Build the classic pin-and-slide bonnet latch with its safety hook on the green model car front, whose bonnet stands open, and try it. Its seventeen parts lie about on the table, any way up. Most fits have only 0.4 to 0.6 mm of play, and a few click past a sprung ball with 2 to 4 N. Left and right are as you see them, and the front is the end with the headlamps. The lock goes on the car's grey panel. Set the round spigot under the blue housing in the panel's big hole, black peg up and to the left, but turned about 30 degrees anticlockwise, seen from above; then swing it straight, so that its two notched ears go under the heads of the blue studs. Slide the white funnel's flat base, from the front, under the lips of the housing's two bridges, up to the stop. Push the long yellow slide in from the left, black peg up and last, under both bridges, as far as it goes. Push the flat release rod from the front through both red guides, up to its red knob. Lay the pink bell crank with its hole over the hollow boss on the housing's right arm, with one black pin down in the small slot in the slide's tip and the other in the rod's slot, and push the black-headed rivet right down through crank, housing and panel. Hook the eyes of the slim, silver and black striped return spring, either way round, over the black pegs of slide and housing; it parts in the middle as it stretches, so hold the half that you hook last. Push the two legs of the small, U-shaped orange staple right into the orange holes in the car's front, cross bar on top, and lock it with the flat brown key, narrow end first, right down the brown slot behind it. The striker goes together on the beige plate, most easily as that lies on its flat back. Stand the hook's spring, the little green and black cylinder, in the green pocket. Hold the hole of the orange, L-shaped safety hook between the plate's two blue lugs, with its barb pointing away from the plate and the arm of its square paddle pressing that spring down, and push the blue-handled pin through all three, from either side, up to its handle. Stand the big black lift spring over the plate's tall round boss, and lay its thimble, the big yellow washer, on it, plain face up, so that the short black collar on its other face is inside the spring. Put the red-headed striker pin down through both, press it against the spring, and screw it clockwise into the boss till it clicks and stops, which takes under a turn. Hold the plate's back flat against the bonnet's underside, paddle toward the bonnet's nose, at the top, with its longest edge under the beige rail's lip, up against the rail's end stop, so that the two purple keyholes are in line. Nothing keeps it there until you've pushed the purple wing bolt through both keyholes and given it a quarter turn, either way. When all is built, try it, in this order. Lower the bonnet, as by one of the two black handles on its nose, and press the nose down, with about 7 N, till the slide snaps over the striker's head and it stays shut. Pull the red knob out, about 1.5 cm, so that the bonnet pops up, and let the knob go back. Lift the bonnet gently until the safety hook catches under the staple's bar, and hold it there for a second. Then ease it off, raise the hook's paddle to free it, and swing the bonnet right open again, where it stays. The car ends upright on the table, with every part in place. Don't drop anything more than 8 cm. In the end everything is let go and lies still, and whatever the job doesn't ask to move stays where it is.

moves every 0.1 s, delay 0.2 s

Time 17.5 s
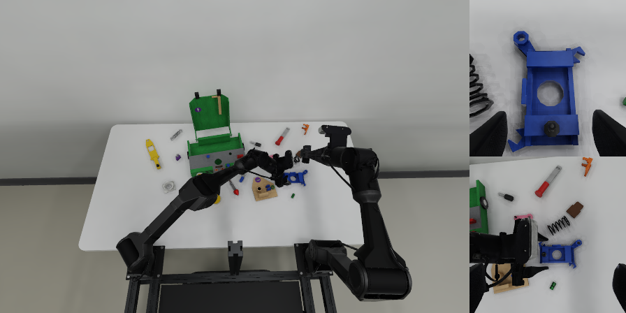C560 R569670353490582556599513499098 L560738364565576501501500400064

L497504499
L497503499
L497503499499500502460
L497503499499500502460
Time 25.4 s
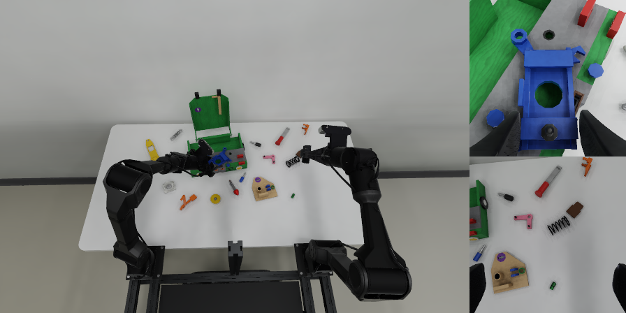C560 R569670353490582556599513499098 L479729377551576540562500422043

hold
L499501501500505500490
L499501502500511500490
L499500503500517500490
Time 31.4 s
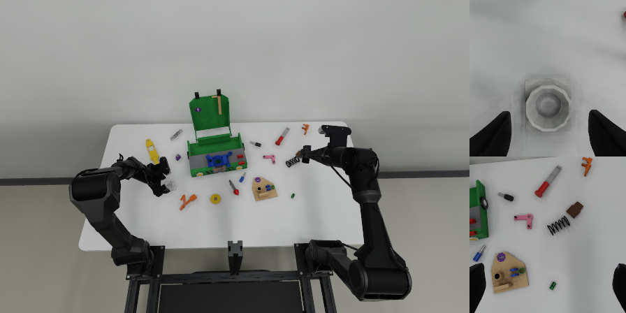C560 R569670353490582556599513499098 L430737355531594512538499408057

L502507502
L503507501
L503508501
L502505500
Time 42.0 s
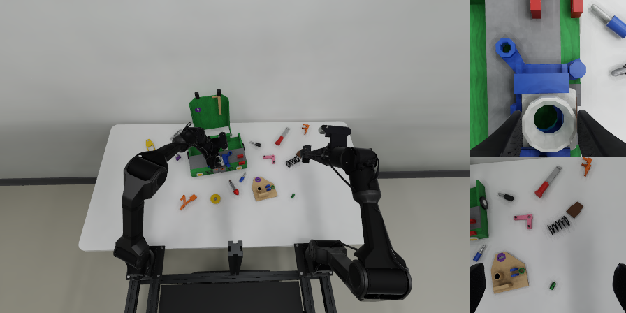C560 R569670353490582556599513499098 L484729380533594506517500402040

L500500502
hold
hold
L501499500
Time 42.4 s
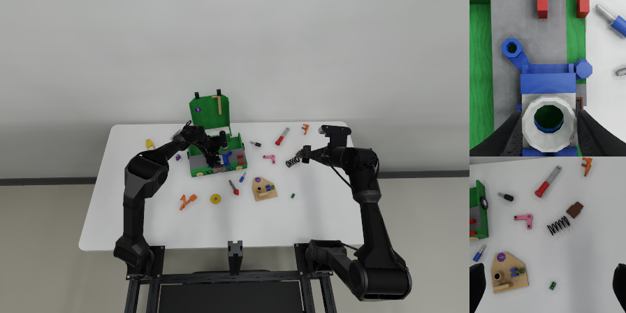C560 R569670353490582556599513499098 L484729381533594505517499401040

L502499498500501500490
L502499498499500500514
L501499499500500500507
hold
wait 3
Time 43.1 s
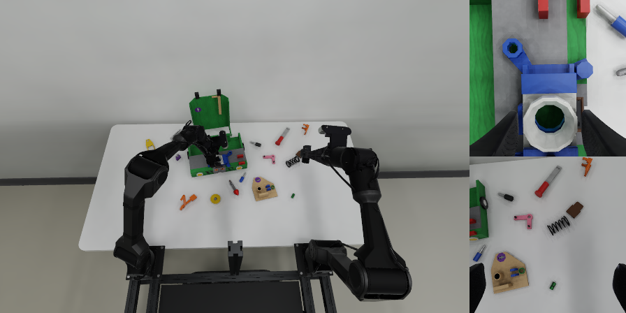C560 R569670353490582556599513499098 L484728381533594505517499401046

hold
L499495499
L497490498
L495483498
L493478498
L485473500499496500500
L479470503498491501500
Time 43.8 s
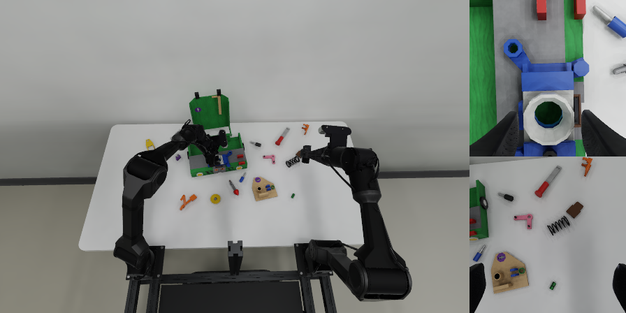C560 R569670353490582556599513499098 L483726380533594505516499401046

L470478508496481502500
L464489510494473503500
L460497511494468503500
L458501510493466504500
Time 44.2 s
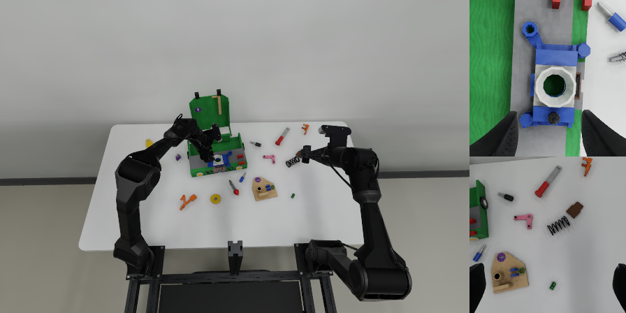C560 R569670353490582556599513499098 L476718382531595506528497404046

L457502508494465504500
L456503506494465503500
L456503505495464503495
L456502504495464503495
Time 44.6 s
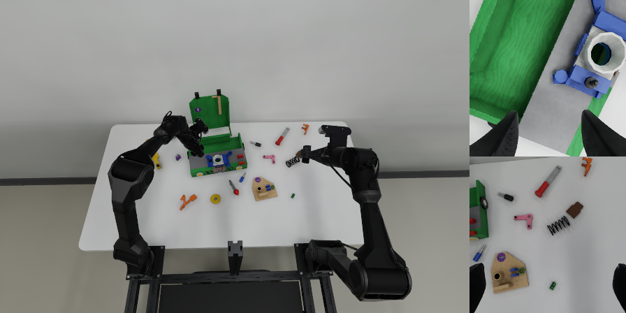C560 R569670353490582556599513499098 L463719386523597510562493422046

L456501504496464503500
L456501503497464503500
L456501502498464502500
L456501501498464502500
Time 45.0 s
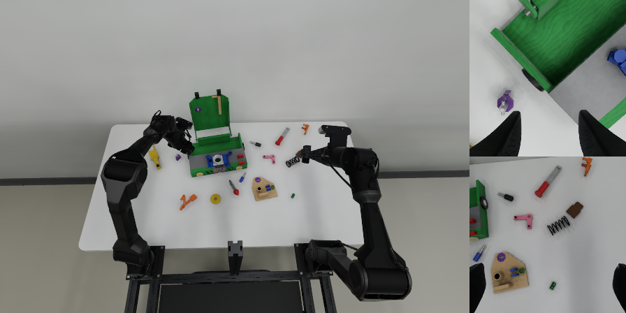C560 R569670353490582556599513499098 L448720387514598511588493452042

L457500500499464502495
L457500499500464503495
L457500498501464503500
L457500497501464503500
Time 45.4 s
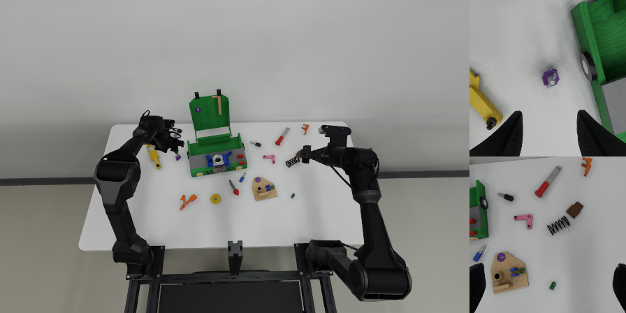C560 R569670353490582556599513499098 L434720387506599512599495491038

L460504497502467502500
L463508497502470502500
L474520499502479501500
L484531501502486501500
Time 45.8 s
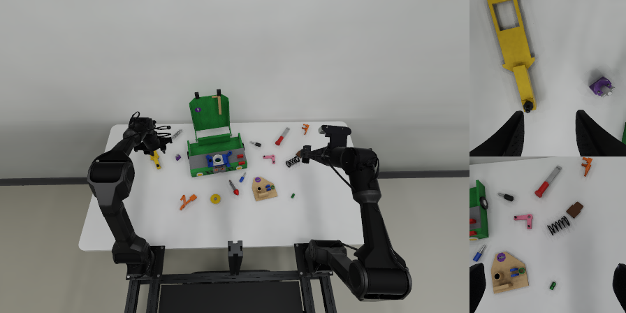C560 R569670353490582556599513499098 L420721386497599512596499530037

L492526502501493501500
L498517501
L499506501
L500503501
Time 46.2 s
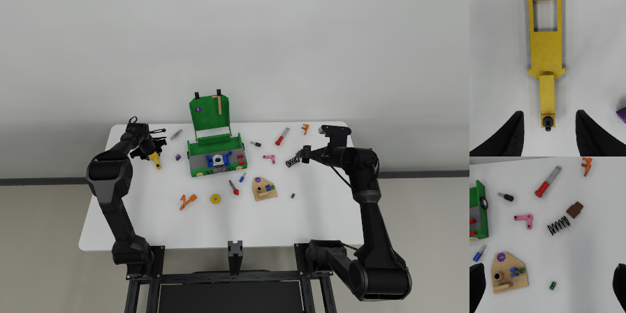C560 R569670353490582556599513499098 L414728386494599512590500544037

L500503501
L500503501
L500503500
L500502499
hold
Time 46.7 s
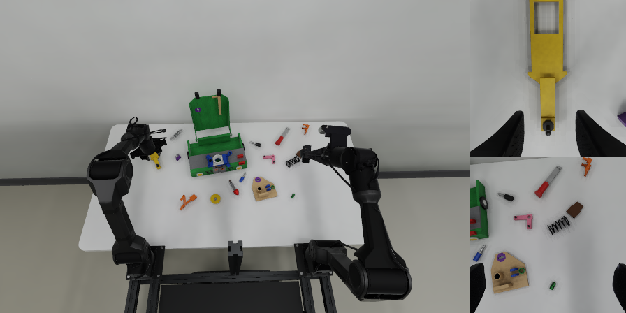C560 R569670353490582556599513499098 L413729387493599513589500545037

hold
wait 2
L500508501
L499516503
L498521503
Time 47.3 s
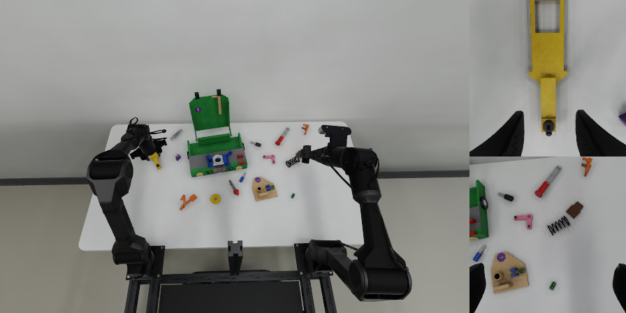C560 R569670353490582556599513499098 L413730387493599513589500545037

L498520503
L497515503
L498512503
L498509502
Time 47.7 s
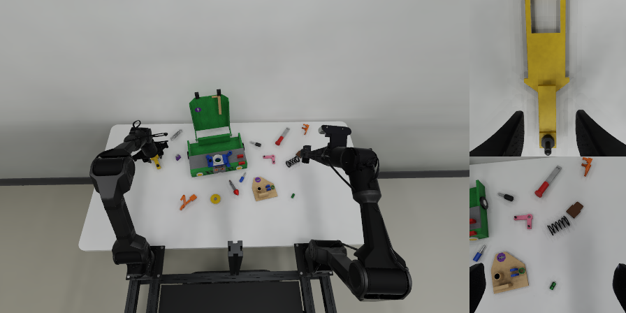C560 R569670353490582556599513499098 L413736387493599512589500545037

L498508502
L498508501
L498508501
L498508501
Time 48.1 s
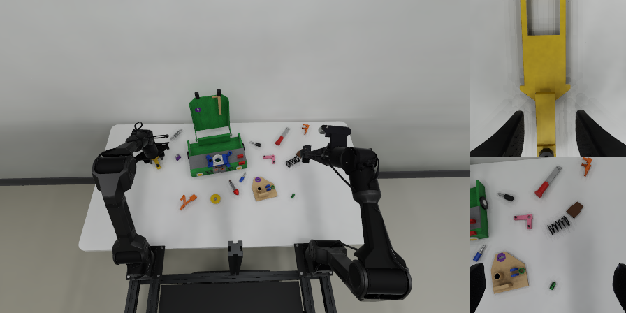C560 R569670353490582556599513499098 L414739388493599513590500544037

L498505501
L498502501
L498500501
L498500501
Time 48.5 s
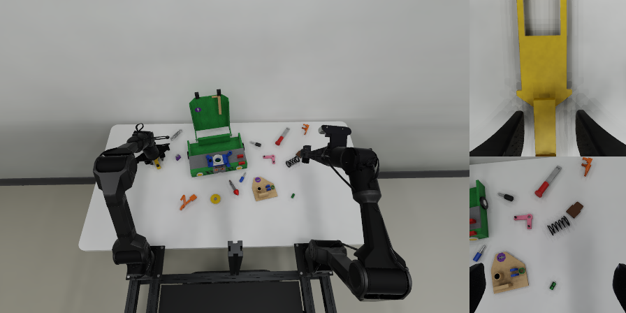C560 R569670353490582556599513499098 L413742388494599513590500544037

L498500501
L498499501500500499463
L498499501500500499463
L499499501500500500479
L501499501501500500485
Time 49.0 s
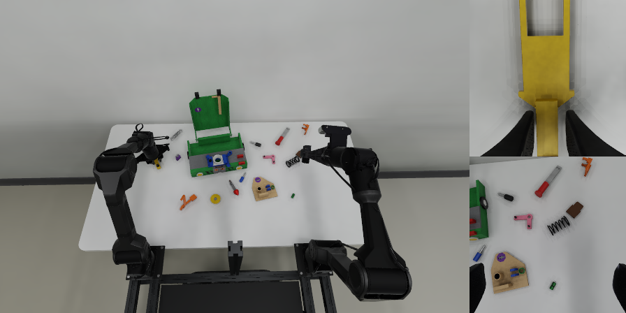C560 R569670353490582556599513499098 L413742388493599512589500545018

L501499501500500500485
L501499501500500499485
hold
hold
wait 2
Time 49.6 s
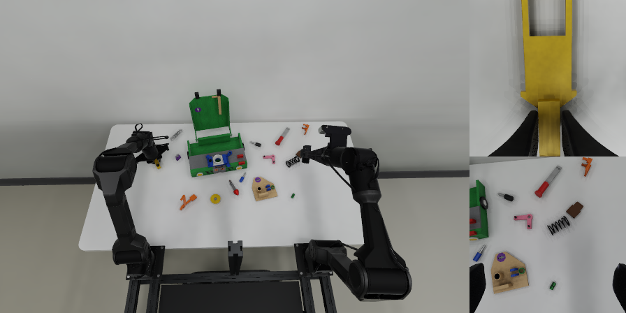C560 R569670353490582556599513499098 L413742388494599513589500545015

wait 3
L500495499
L500490499
L500483500
L500476501
L501468500502505501490
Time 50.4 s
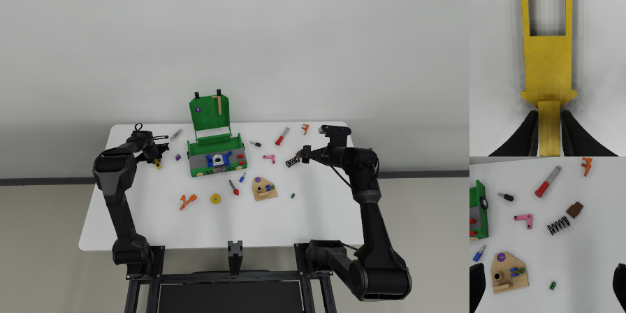C560 R569670353490582556599513499098 L413741388494599512589500545015

L503464498502510501490
L508472495501520500490
L511481493501527500490
L514489491501533500490
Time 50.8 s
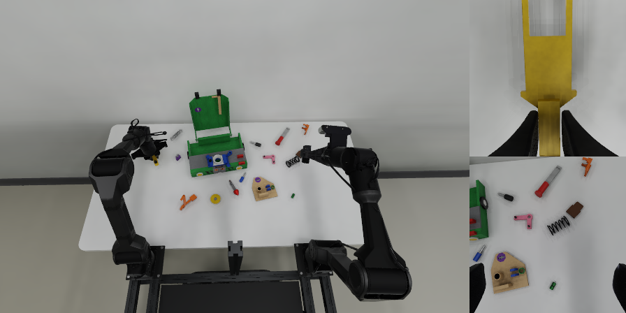C560 R569670353490582556599513499098 L413732388494599513592500539015

L515493489501535501490
L515494489501536501490
L516493490502536501490
L517493490502536500490
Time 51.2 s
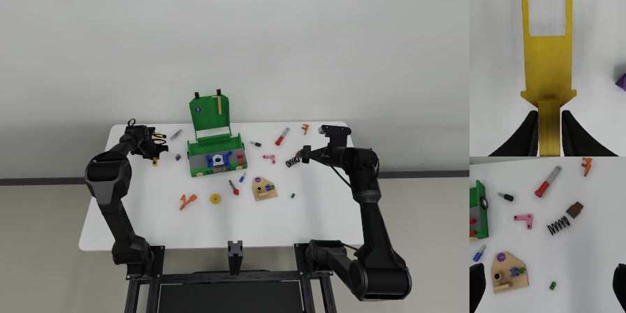C560 R569670353490582556599513499098 L417729384500599513600499504015

L517493490502536500490
L517494490502537500490
L517494489502537500490
L518494487501537500490
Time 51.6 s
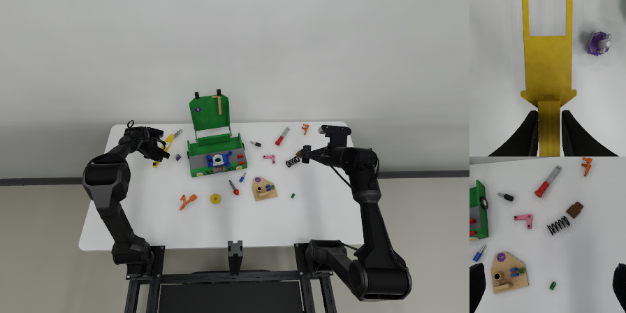C560 R569670353490582556599513499098 L421727381506599513593499465015

L518494486500536500490
L518494485500536500490
L517495485500536500490
L517495485500536500490
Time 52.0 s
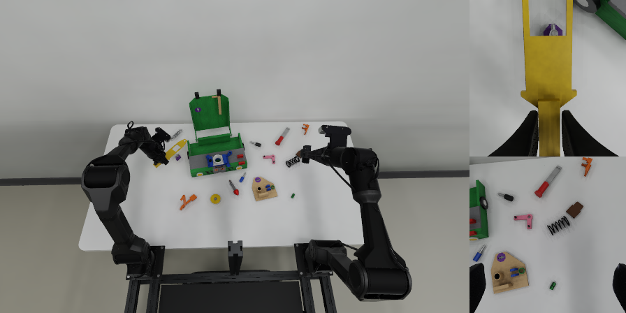C560 R569670353490582556599513499098 L426725379512599512571500430015

L518496485500536501490
L519502486500533501490
L520508488500529500490
L519516491499519500490
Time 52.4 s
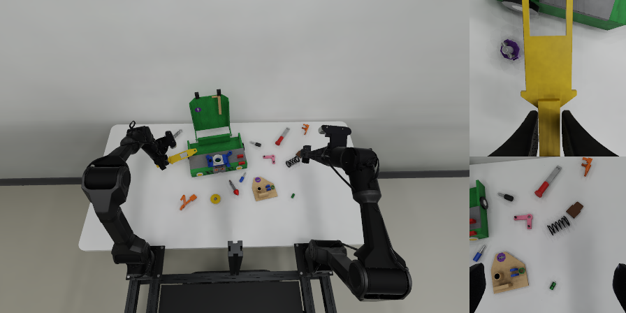C560 R569670353490582556599513499098 L430724375515599507538500408015

L518523494499510500490
L512519496498503500490
L506512497
L503505498
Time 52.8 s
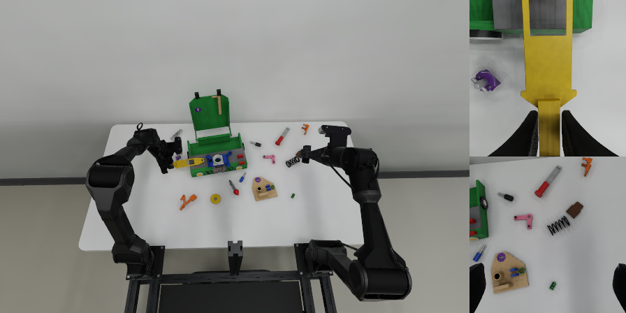C560 R569670353490582556599513499098 L436727373516599503518500402015

L502503498
L502503497
L502503497
L502503498
L502502498
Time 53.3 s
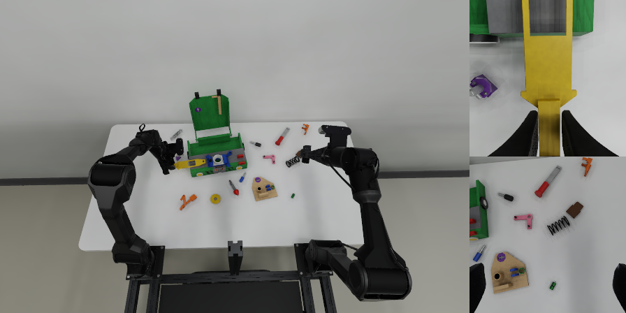C560 R569670353490582556599513499098 L436729373516599502517500401015

L501501499
hold
hold
hold
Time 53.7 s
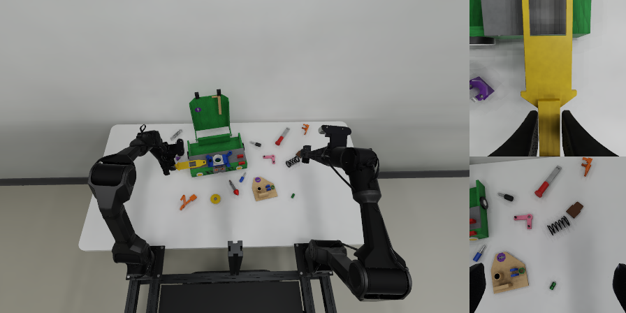C560 R569670353490582556599513499098 L437729372517599502517499401015

L501501500
L502502500
L503503500
L504504500
L504504500
L504503501
L502502501
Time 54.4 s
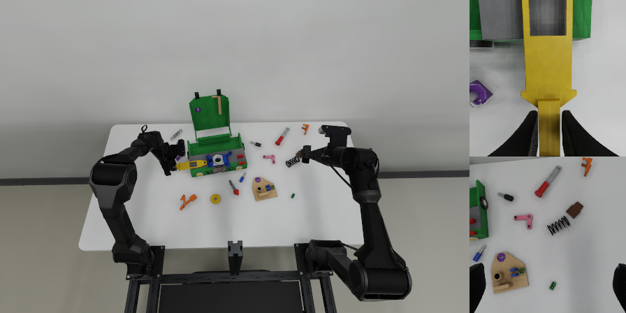C560 R569670353490582556599513499098 L438730372516599502517499401016

hold
hold
hold
hold
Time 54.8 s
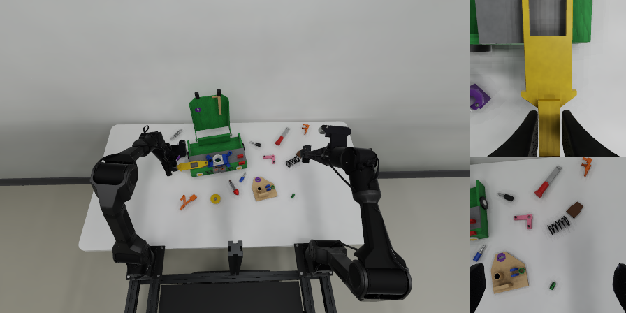C560 R569670353490582556599513499098 L439731372516599502517499402016

hold
L503500501501500500490
L506500502
L509500503
L509500502
L509500503
L507500503
L503500503
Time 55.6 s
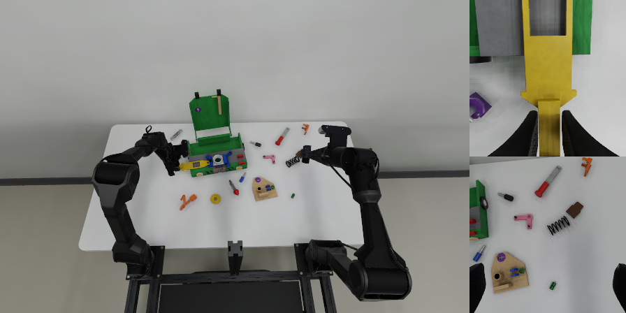C560 R569670353490582556599513499098 L441731373517599502518499402016

L501500502
L500500502
L500500502
hold
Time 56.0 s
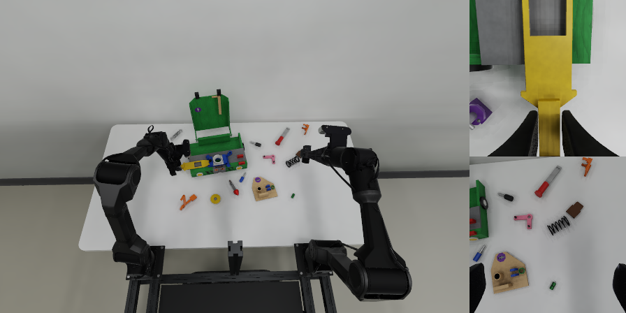C560 R569670353490582556599513499098 L442731373517599502518499402016

hold
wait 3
L507499502
L515499503
L521499503
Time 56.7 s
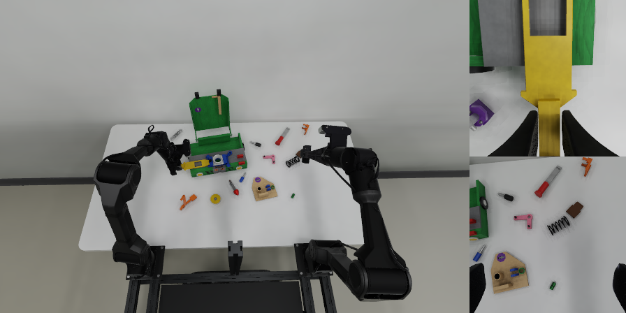C560 R569670353490582556599513499098 L443731373517599503518500402016

L523499504
L515499503
L513499502
L515499502
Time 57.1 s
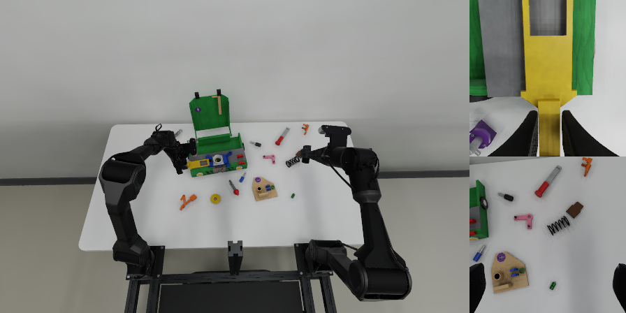C560 R569670353490582556599513499098 L449731375516599503517500401016

L514499502
L509499501
L507499501
L507499502
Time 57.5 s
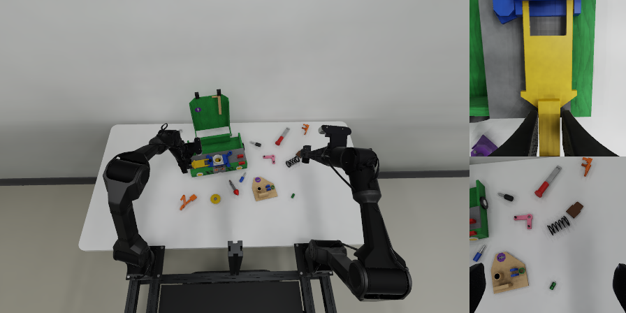C560 R569670353490582556599513499098 L454731375516599503517500402016

L508499502
L509499502
L509499501
L506500501
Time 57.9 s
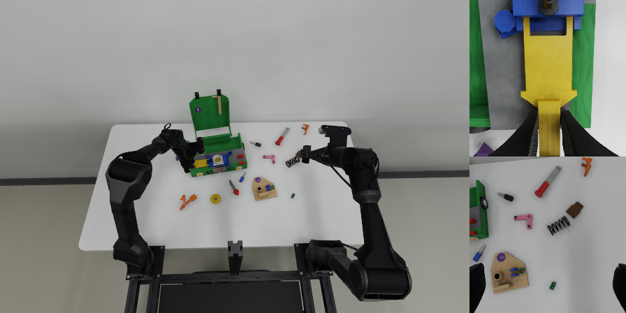C560 R569670353490582556599513499098 L456731376516599503517500402016

L503500501
hold
hold
hold
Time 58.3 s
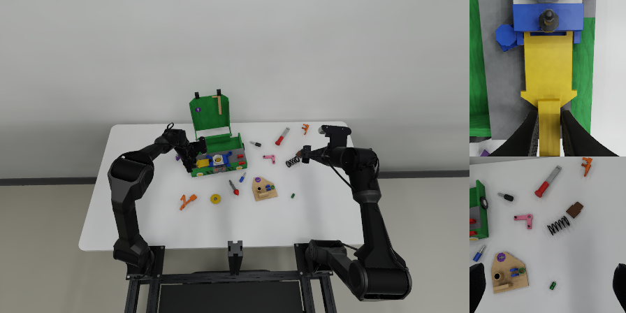C560 R569670353490582556599513499098 L458731376516599503518500402016

L507499501
L513499502
L516499502
L510499502
L508499501
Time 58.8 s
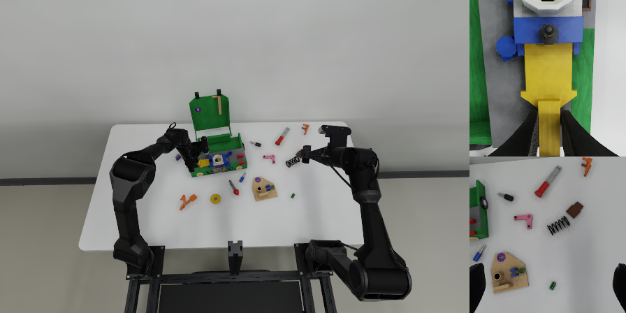C560 R569670353490582556599513499098 L461731377516599503517500402016

L507499501
L508499502
L508499502
L508499502
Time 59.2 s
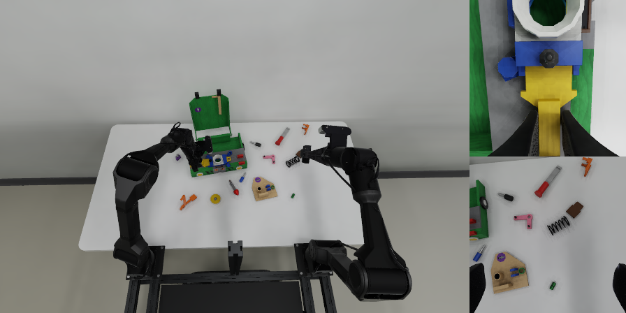C560 R569670353490582556599513499098 L464731377516599503518500402016

L508499501
L505499501
hold
hold
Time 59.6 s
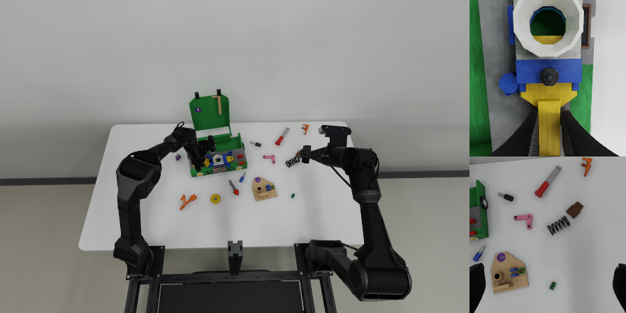C560 R569670353490582556599513499098 L467731378516599502518499402016

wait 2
L500499500
L499499500
L499499500501500500514
L499499501501500500508
hold
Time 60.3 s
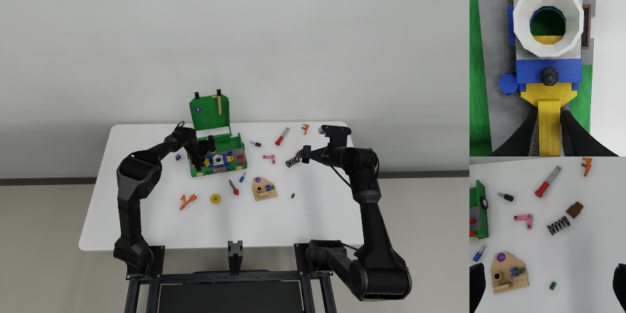C560 R569670353490582556599513499098 L467731378516599502518499402017

hold
hold
hold
hold
